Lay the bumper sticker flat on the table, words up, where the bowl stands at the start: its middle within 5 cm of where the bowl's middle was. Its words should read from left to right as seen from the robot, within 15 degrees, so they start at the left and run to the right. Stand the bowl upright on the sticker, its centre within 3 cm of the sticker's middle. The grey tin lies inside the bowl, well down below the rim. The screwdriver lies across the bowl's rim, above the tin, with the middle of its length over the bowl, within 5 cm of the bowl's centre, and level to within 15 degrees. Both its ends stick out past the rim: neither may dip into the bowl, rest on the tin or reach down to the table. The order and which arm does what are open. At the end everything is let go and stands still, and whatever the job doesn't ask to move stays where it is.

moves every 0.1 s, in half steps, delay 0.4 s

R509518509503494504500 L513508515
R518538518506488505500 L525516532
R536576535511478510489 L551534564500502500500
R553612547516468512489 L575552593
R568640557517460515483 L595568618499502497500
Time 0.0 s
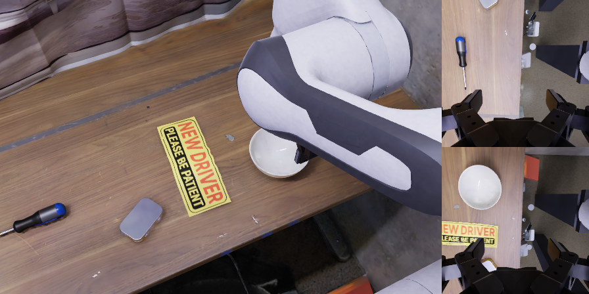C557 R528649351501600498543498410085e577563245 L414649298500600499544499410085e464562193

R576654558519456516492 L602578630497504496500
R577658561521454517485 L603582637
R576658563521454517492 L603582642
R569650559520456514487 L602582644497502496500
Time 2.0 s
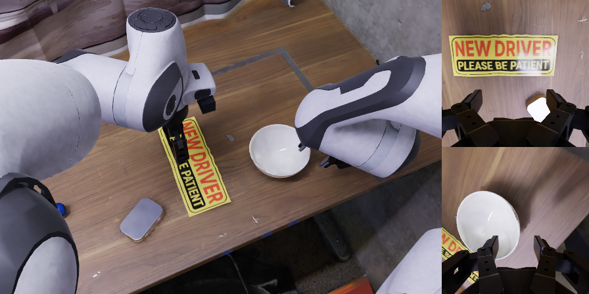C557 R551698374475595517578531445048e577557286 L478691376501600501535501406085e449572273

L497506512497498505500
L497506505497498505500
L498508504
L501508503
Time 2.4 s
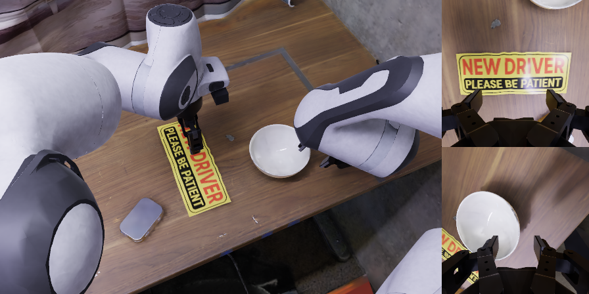C557 R551698374475595517578531445048e576557287 L483696384502600501534500406085e451580282

L501508503
L501506503
hold
hold
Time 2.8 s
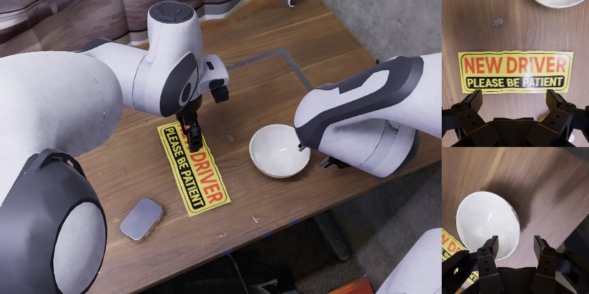C557 R551698374475595517578531445048e576557287 L483696385501600500535500406085e451580283

hold
L498496499
hold
hold
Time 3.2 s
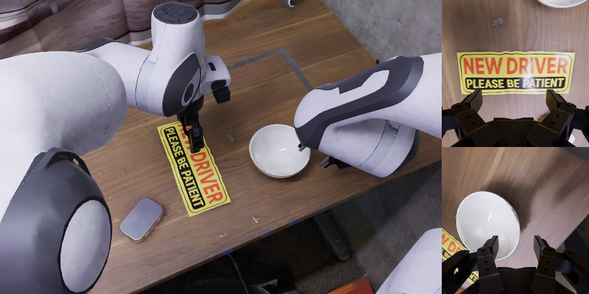C557 R551698374475595517578531445048e576557287 L483697385500600500535500406085e451581284

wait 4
R496518503
R493536506
R491554509500498500494
R491564514501496494494
R492564521502496492492e489524597 L501520498
R492562525504496491500e517532599 L501540498
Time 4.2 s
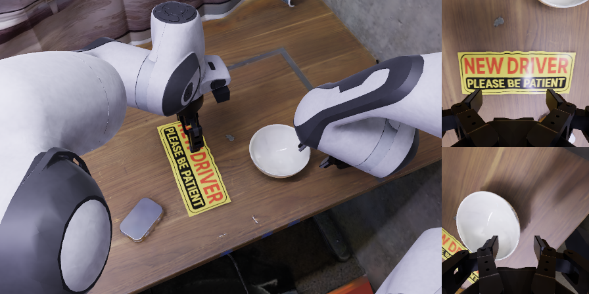C557 R551699374474595518577532445048e576557288 L483697386500600500535500406085e451581284

R489562523503498495495e536538597 L503584499
R484566519e547544597 L506624501
R482558509500498500462e545538581 L509642504503500499495
R481544507498498504464 L512644508504498497495
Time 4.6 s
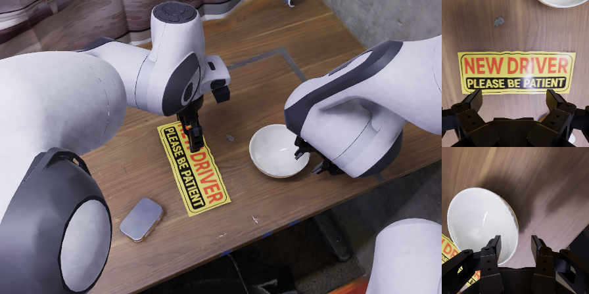C557 R549705374473595517577532444040e573558297 L483697386500600500535500406085e451582284

R484526506499500506467 L511614510
R490510511500500504476 L509582513
R493504514501500503485 L508556520507498499500
R493504510502500501493 L507542523507500499500
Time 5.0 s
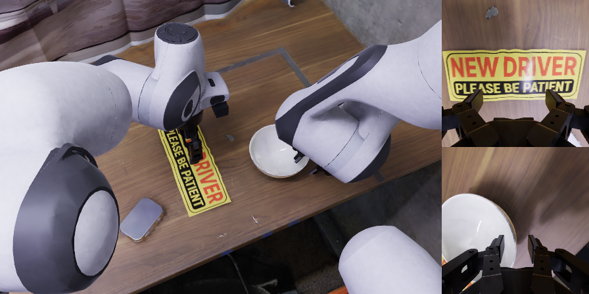C557 R549712376476596518579530446029e575562306 L482710384499600498535498406082e452587288

R494486504499500502493 L509540522507500499500
R495466502499500502493 L510542520507500499500
R505428513 L508536520507498499500
R519398520 L508530520505498498500
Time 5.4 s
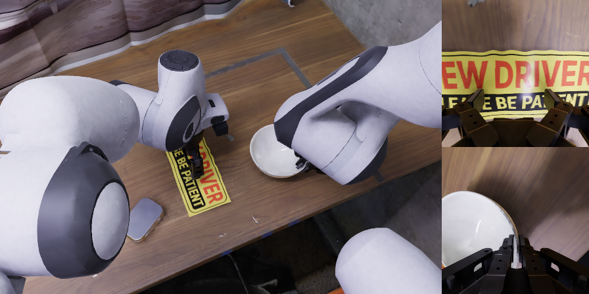C557 R548714376475595518578531446007e578563309 L483723383500600497535497406080e452593292

R554402554e427462410 L508526517
R583416586497498492494e363476453 L508526515
R605434619496500494494e284508508 L509526513504498500460
R617452642496498494494 L507526512504498500460
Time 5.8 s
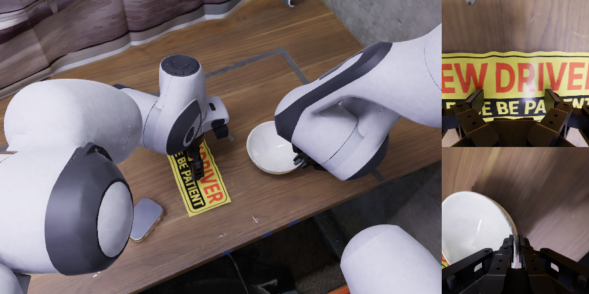C557 R546709378472594519577533445006e576562305 L483725384500600498535498406080e452595293

R612476646496496489494 L508524511503500499460
R600500638493494488494 L505518503501500498460e504512506
R588514623490494489494 L505520498500500500460
R580518616490494493494 L504518495500500500469
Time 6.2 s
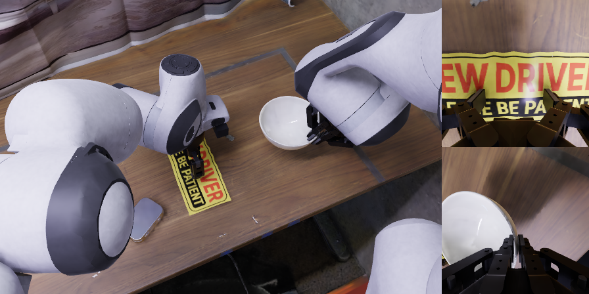C557 R555697388470593521575536445006e564558298 L483725385500600499535499406072e453595294

R562516594493496497494e468566600 L504516495500500500478
R546512575495496497494e487552578 L503514495499500497487
R525510545 L502510496
R509506524 L501510498
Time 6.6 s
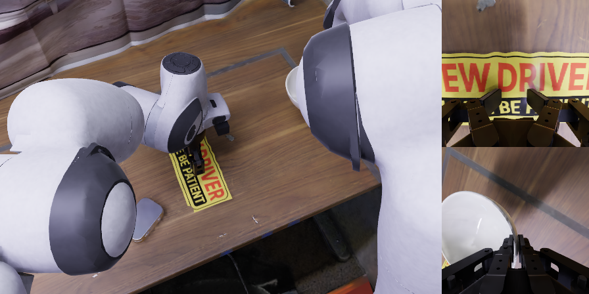C557 R570693408474594521576534445006e543565310 L483725386500600500535500406034e453595294

R498504510496496505494 L501508498
R494502504496498505494 L501508498
R495502502497498505494 L501508498
L501508498
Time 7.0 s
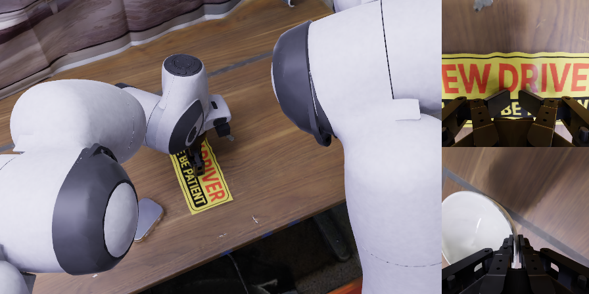C557 R578694418477595519578530445006e540572321 L484725386499600500535500406017e453595294

L501506498
hold
hold
L500496500
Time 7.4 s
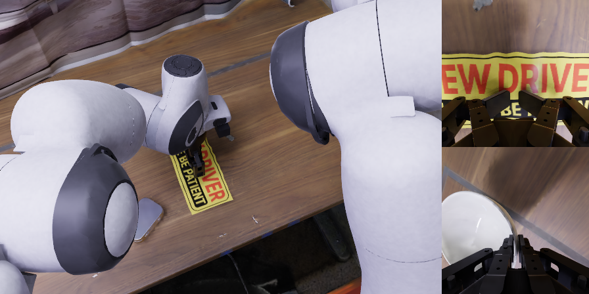C557 R577694419475595518578531445006e540573322 L484726386500600500535500406017e453596294

L502494501
L502494501
L502494501
L500494500
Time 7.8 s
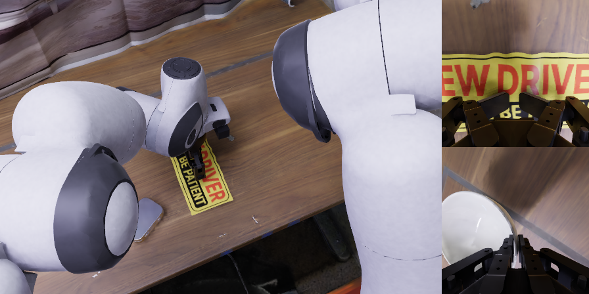C557 R578695419474595518578531445006e540573323 L484727385500600500536500407017e453596295

L500494500
L507494494500490500500
L514494489500480500500
L523494484501470503500
